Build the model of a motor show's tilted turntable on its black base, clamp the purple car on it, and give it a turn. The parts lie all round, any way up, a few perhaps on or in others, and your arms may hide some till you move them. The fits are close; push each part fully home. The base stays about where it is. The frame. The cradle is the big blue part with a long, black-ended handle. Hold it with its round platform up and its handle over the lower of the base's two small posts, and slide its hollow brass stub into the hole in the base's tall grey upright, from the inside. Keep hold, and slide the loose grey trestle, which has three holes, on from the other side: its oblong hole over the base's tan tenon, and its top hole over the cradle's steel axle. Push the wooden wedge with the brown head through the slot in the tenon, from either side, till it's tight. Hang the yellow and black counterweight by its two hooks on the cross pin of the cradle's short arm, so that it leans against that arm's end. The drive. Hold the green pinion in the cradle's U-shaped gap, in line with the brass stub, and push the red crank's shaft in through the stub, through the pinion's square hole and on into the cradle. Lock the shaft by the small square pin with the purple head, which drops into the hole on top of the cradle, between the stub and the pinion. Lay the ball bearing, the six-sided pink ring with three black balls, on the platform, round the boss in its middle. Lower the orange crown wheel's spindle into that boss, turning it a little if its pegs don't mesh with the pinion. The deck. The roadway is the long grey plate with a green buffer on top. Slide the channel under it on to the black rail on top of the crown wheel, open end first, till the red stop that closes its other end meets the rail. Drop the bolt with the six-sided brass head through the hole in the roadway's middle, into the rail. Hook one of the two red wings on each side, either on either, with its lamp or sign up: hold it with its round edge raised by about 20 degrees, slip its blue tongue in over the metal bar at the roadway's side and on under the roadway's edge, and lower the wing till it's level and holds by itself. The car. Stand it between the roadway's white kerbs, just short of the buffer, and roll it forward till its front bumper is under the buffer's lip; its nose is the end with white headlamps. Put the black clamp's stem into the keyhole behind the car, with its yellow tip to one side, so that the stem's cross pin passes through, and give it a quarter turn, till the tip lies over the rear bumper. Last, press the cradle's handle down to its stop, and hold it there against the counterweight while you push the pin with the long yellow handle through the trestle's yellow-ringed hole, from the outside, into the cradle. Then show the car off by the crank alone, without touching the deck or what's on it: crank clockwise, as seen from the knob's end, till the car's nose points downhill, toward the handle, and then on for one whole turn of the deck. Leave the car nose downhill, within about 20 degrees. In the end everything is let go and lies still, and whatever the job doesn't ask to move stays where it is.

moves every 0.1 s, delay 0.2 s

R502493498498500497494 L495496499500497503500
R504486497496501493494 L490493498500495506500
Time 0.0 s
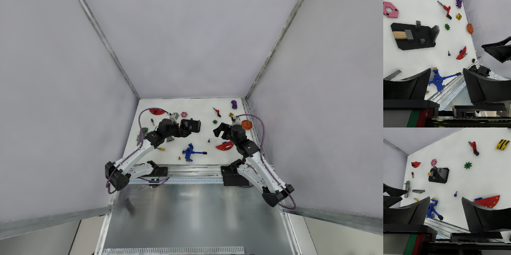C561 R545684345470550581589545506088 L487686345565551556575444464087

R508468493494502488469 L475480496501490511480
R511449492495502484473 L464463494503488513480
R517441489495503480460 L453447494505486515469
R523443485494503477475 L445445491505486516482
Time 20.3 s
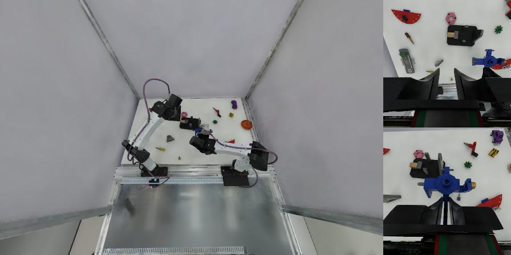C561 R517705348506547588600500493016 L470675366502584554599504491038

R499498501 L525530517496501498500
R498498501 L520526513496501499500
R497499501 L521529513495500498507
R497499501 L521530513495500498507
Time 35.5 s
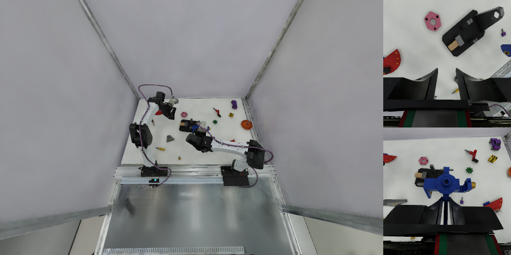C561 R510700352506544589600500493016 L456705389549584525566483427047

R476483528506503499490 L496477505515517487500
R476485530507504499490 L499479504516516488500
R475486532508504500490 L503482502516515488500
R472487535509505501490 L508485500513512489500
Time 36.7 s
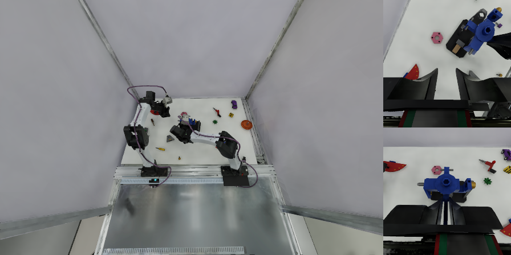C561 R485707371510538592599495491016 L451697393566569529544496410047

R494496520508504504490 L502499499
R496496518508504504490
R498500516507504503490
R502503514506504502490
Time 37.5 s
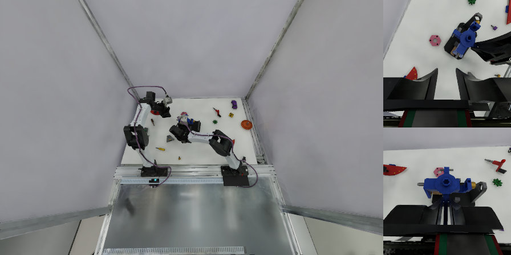C561 R482714377510534593599498489016 L452697392569567528543494410047

R509505507504503500490
R509503507504503500490
R510500507504503501490
R510499507504503501490
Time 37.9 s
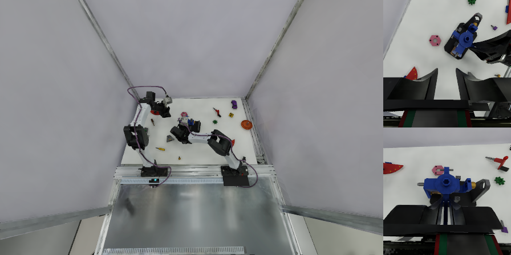C561 R483719377511534593599498489016 L452697392569567528543494410047

R510498507503503501490
R509496507503503501490
R506492507503503502490
R506492506503503502490
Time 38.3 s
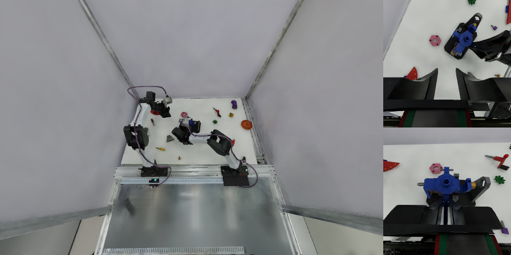C561 R485721377511534594599497489016 L452697392569567528543494410047

R506492506503503501490
R506492506503503501490
R506492506503503501490
R505492505503503501490
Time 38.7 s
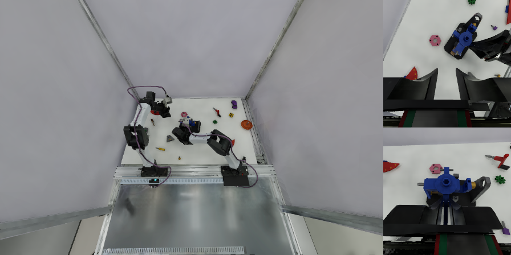C561 R485722378511533594599498489016 L452697392569567528543494410047

R504492504502502501490
R501493502
R499494500
R499494500
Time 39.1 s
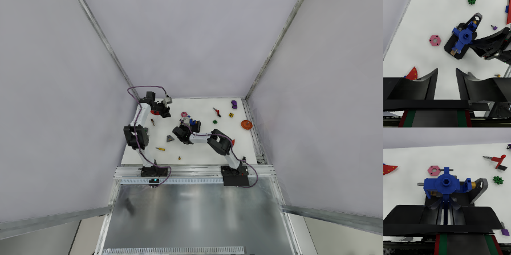C561 R487721379513532594599498486016 L452697392569567528543494410047

R499495500
R498495500
R498495500
R499495500
R499495500
R499495499
R499497499
R499499500
hold
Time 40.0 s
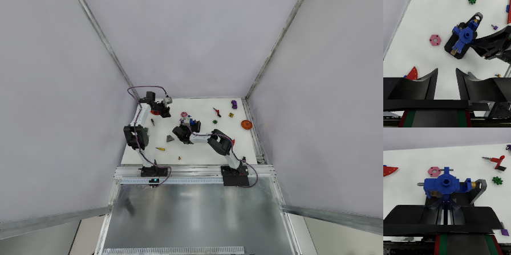C561 R487720379514531594599499486016 L452697392569567528543494410047

R499502499
R499502499
R499502499
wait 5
R502503500500501499490
R504504500501501499490
R506505500
R508506499
R507506499
R505502500
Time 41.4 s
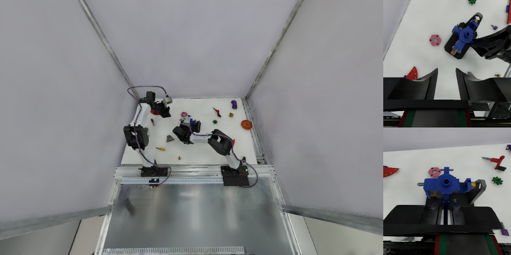C561 R487720379513531594599499486016 L452697392569567528543494410047

R503498501
R502498502
R503498501
R503498501
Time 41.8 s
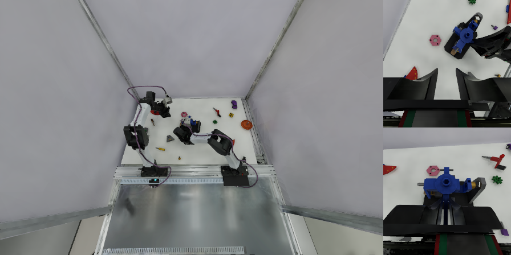C561 R488721379514531594599499486016 L452697392569567528543494410047

R503499501
R502498501
R502497501
R501498501
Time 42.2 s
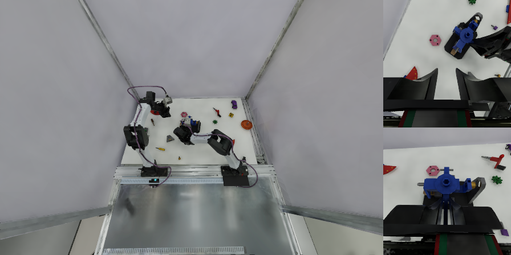C561 R488722379514531594599499486016 L452697392569567528543494410047

R501498501
hold
hold
hold
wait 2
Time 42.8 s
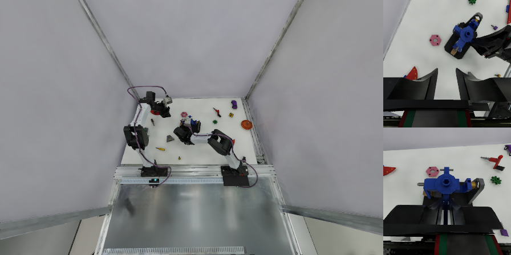C561 R489721379514530594599499485016 L452697392569567528543494410047

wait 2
R501501500
R503501500500501500490
R504501500
R505501499
R505501499
R505501499
R504501499
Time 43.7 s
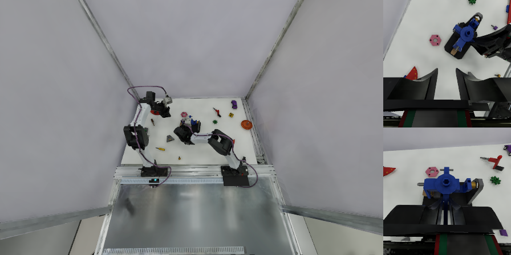C561 R489721379515530594599499485016 L452697392569567528543494410047

R505501499
R503501500
R502501500
R501502500
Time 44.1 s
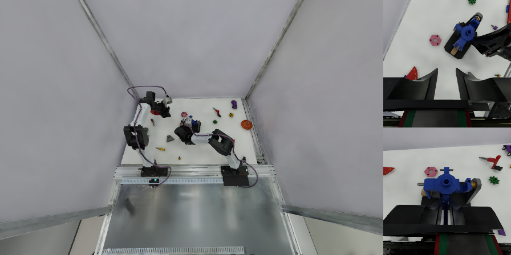C561 R490721379515530594599499485016 L452697392569567528543494410047

hold
R501502500
hold
hold
hold
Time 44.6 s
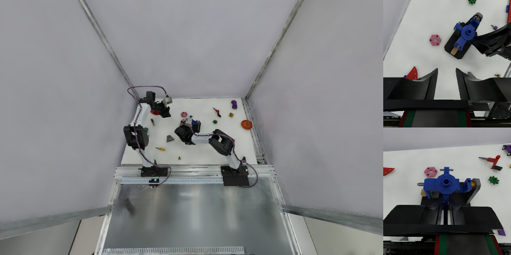C561 R491721379515530594599499485016 L452697392569567528543494410047

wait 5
R502501499
R504501499
R506501498
R508501498
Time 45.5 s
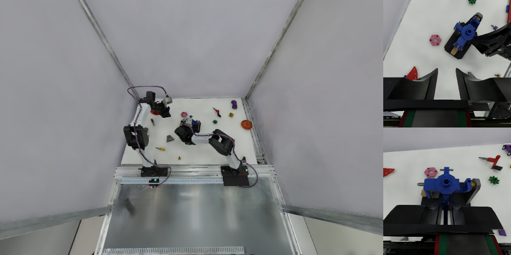C561 R491721379515530594599499484016 L452697392569567528543494410047

R504501498
hold
hold
hold
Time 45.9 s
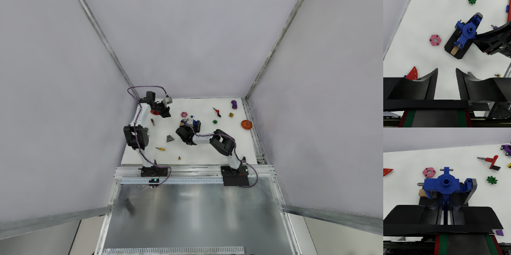C561 R493721379515529594599499484016 L452697392569567528543494410047

L491507491501502501500
L483514482501503503500
L477522471501503503500
L476527463501504503500
L479528462502505503500
L483527464504506503500
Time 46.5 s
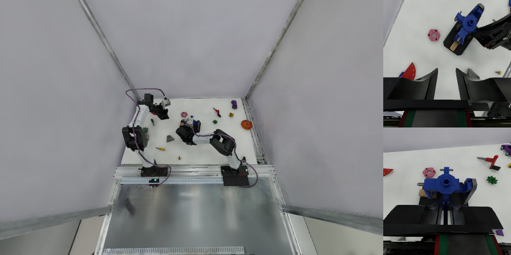C561 R493721379515529594599500484016 L447701387567568527543493410047

L485528465505507502500
L486529464505507502500
L487529464505507501500
L489529463505506501500
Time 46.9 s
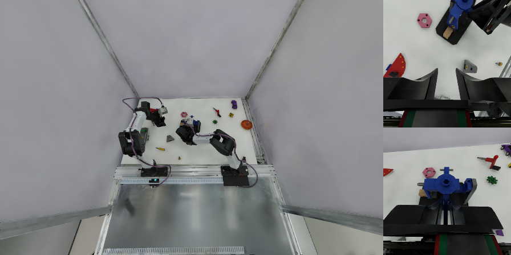C561 R493720379515530594599500484016 L441708375566571526541494409047

L491530462504506501500
L495530462504506500500
L497529464504507500500
L499528468503506499500
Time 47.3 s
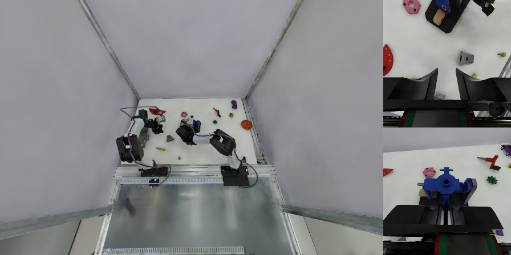C561 R493720379515530594599500484016 L436716364565572525539497408047

L500523474503506499500
L504521479503505498500
L507519482503505498500
L509517483502504498500
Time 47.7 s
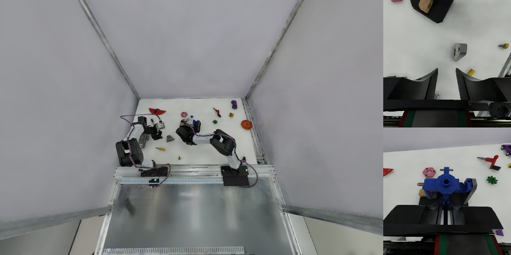C561 R493720378515530594599500484016 L434723355564573524536499407047

L509515485502504498500
L509513487501504498500
L508513487501503497500
L508513487500503497500
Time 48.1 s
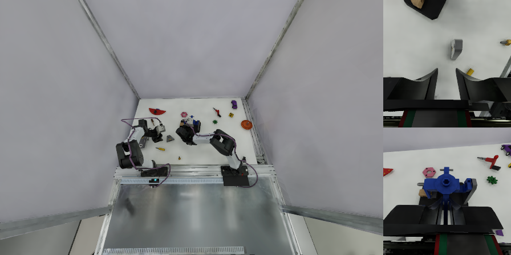C561 R493720378515530594599499484016 L434726352564573524535500406047

L509514486500503497500
L509512487500503497500
L508510488500503497500
L508508490500503497500
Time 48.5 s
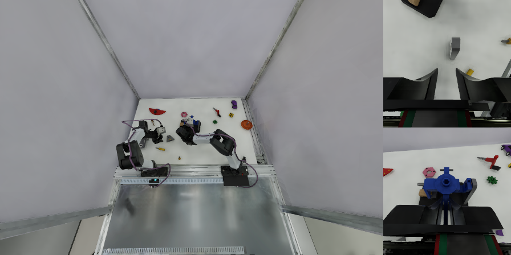C561 R493720378515530594599499484016 L435728351564573524534501406047

L508506491500503497500
L508506490499503497500
L508507489499503497500
L508507489499503497500
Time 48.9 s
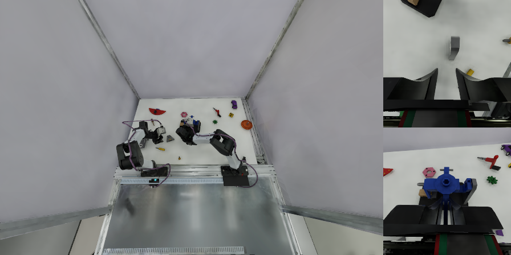C561 R493720378515530594599499484016 L435729350564572525534502406047

L507506491499503497500
L506502495500502498500
L504500499
L503500499
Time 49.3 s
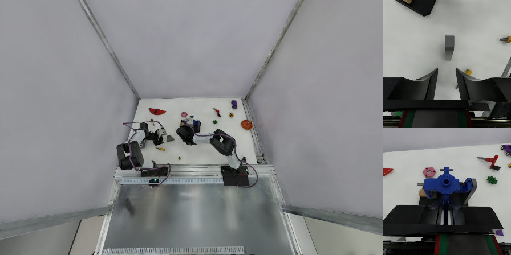C561 R493720378515530594599499484016 L436731348566572523533500405047

hold
hold
hold
L505505501
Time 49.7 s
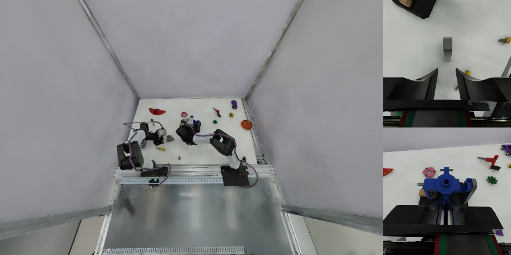C561 R493720378515530594599499484016 L437731348567571523532501405047

L510510502
L513513502
L511513504
L505509506499497500500
L503509507498496500500
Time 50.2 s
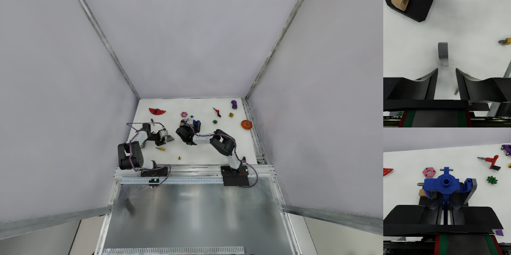C561 R493720378515530594599499484016 L440733347567571521529502404047

L503510506498496500500
L502511503497497500500
L503512501496497501500
L502511503497497501500
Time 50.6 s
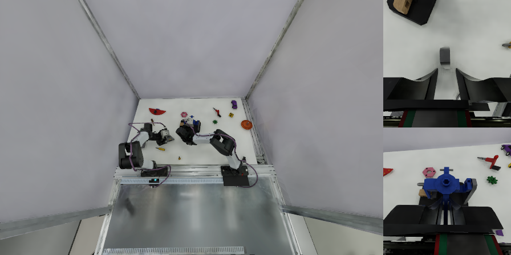C561 R493720378515530594599499484016 L442734349568570523529503404047

L503511502497497501500
L501511502497497501500
L500510502497497501500
L499510502497497501500
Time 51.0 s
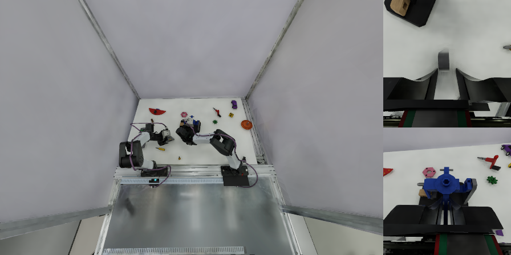C561 R493720378515530594599499484016 L444736349568569523529503404047

L500510502496497502500
L499509501496497502500
L498508501496497502500
L496507501497497502483
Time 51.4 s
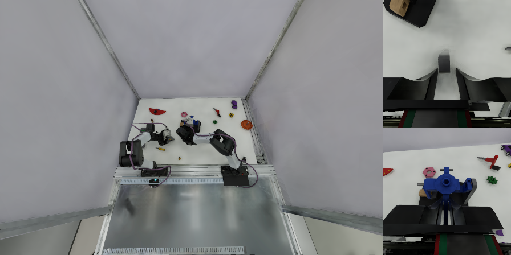C561 R493721378515530594599499484016 L445737350568569523530503405047

L495507500497497502483
L495508500497497502488
L496508499496497502500
L496507499497497502500
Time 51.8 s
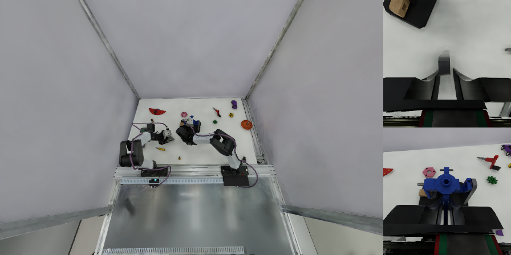C561 R493721378515530594599499484016 L446737350569569523530503405031

L496505500498498502500
L496503501
L497501501500499502469
L498500501500500501469
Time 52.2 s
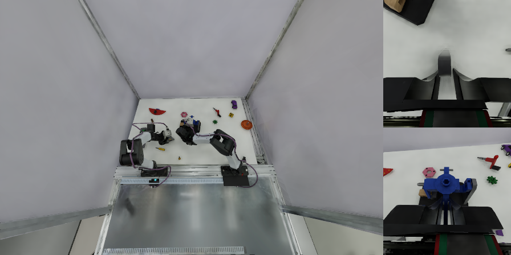C561 R493721378515530594599499484016 L445738350568570523531500405031

L499499501500500501480
L499499501500500500485
L499499501500500500485
L499499501500500500485
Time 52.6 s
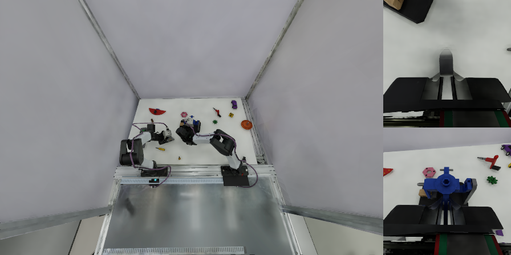C561 R493721378515530594599499484016 L445739350567571523532500405015

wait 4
L500490500
L500480500
L499472503499497502490
L498464508500493504490
L495467517499486506490
L493473522496481507490
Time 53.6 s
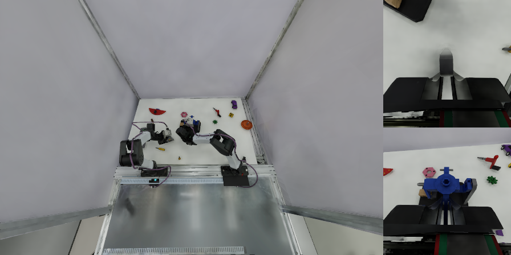C561 R493721378515530594599499484016 L444736349565573521533498406015

L490482527494477507490
L487487532495475507490
L485490536496473507490
L484493539497472506490
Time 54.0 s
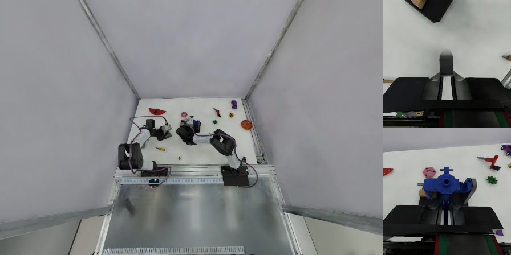C561 R493721378515530594599499484016 L441729355556578529548499412015

L484492543500471506490
L484490547503471505490
L484490549506471504490
L484490551508471504490
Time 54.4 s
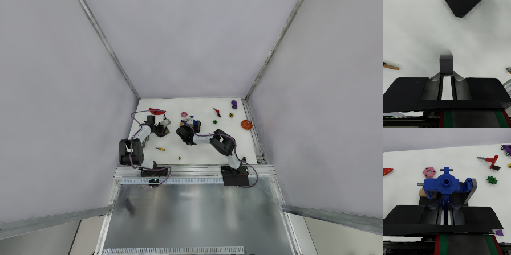C561 R493721378515530594599499484016 L436729362541585534569496427015

L485490551509472503490
L485489551510472502490
L487488549511474501490
L488487547512476501490
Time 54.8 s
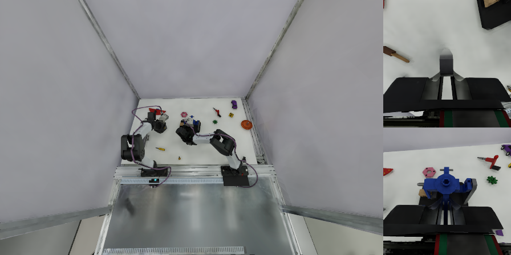C561 R493721378515530594599499484016 L431731372526587542585500448015

L489487545513477500490
L489487544514478500490
L491487542514480500490
L491486541514482500490
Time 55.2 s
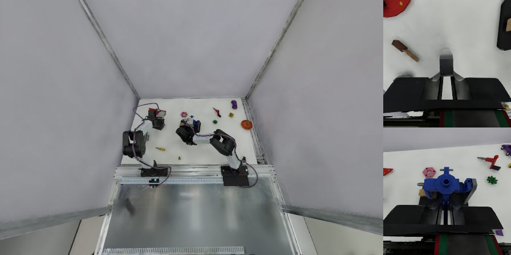C561 R493721378515530594599499484016 L427732380514586548595502468015

L492485540515483500490
L493484539515484500490
L494484537515485499490
L495484535515486499490
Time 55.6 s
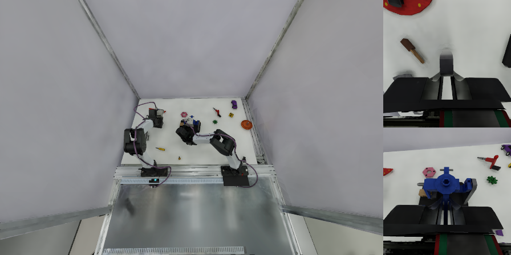C561 R493721378515530594599499484016 L424734385505585553599504484015

L496484534515488499490
L496484533514488500490
L497485532514489500490
L497485531514489499490
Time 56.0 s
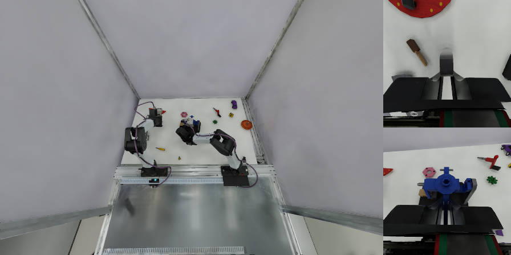C561 R493721378515530594599499484016 L423734389499583556600504496015

L497484531515489499490
L497484531515488499490
L497486529515488499490
L497487527515489499490
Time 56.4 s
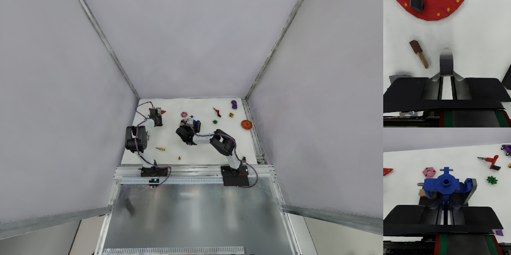C561 R493721378515530594599499484016 L421736392494581559600503505015

L498488525514489499490
L498490523514489500490
L499491519512492500490
L500491516510495500490
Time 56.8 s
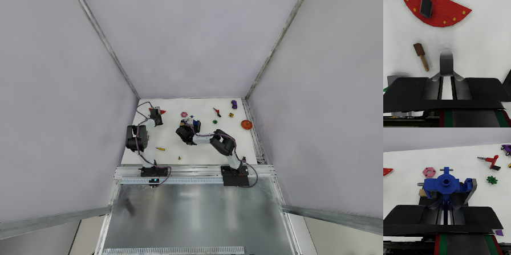C561 R493721378515530594599499484016 L420736395489577562599502515015

L500491513509496500490
L500491511508497501490
L500492510508498501490
L500492510507498501490
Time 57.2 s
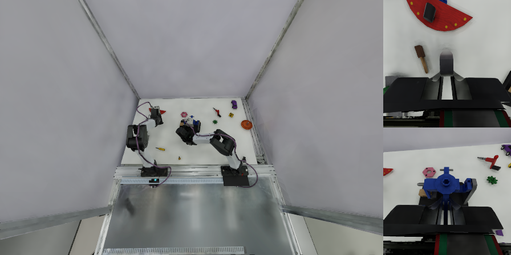C561 R493721378515530594599499484016 L420735397487575564598501519015

L501493509507499501490
L500493508505499500490
L500494505504499500490
L500496503
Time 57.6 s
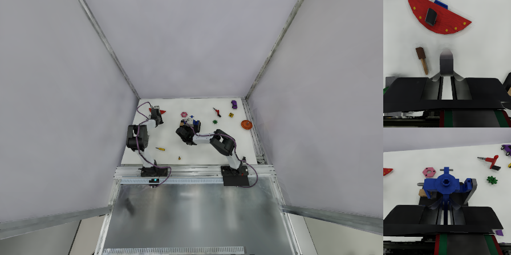C561 R493721378515530594599499484016 L420735398486573567598501520015

L500497501
hold
hold
hold
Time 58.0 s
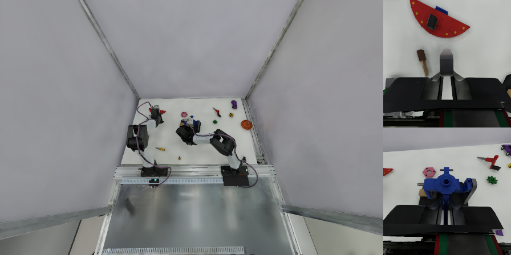C561 R493721378515530594599499484016 L420734400485571569598500521015

L501506499
L501513499500502500490
L500515500
L501515501
L501514502
L501512502
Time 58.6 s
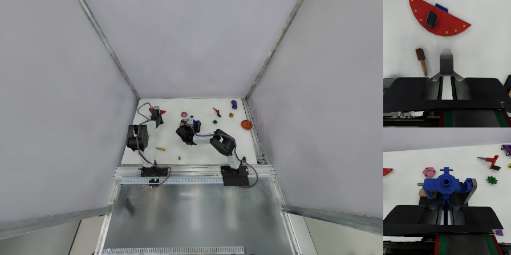C561 R493721378515530594599499484016 L420736399485571569598500521015

L501509501
L500508501
L500507500
L500507500
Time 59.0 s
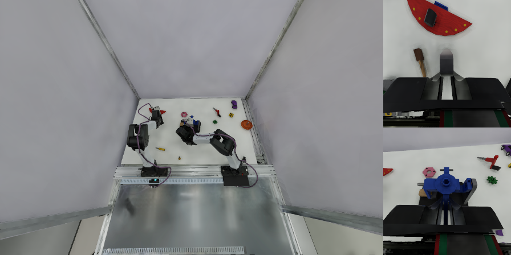C561 R493721378515530594599499484016 L420737400485570570598500521015

L500508499498502499531
L501507499498502499531
L500505499499502500528
L501503499
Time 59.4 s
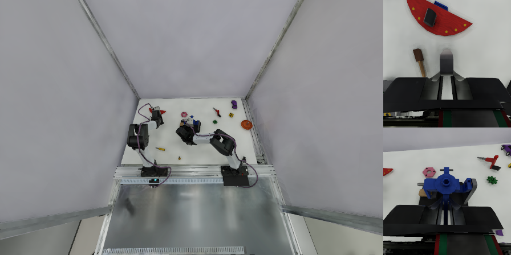C561 R493721378515530594599499484016 L421738400485570570598500521029

L500502499
L500502498
L499502498
L501498494
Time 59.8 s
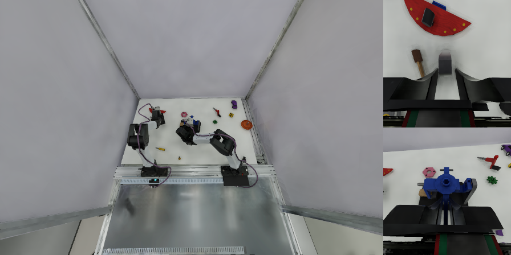C561 R493721378515530594599499484016 L421738400486570570598500519044

L501493490
L503486484
L503477481
L502468478499502501500
